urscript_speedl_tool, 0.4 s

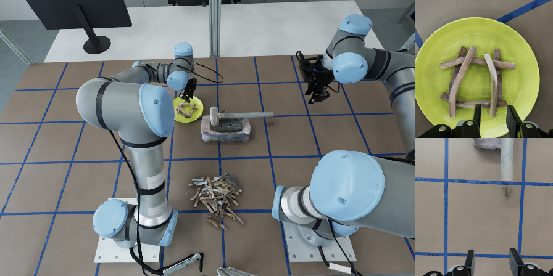R 388 688 570, -3 100 1, -7 -1 100, 42. L -114 888 740, 0 100 0, 46 0 89, 31. Camera 975, -2 87 49, 100 3 0

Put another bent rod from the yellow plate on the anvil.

speedl(in_tool([0.000, 0.000, 0.000, 0.00, 0.00, 0.00]), a=5) # right
rq_move(132) # right
speedl(in_tool([-0.003, -0.002, -0.001, 0.00, 0.00, 0.00]), a=5) # left
rq_move(168) # left
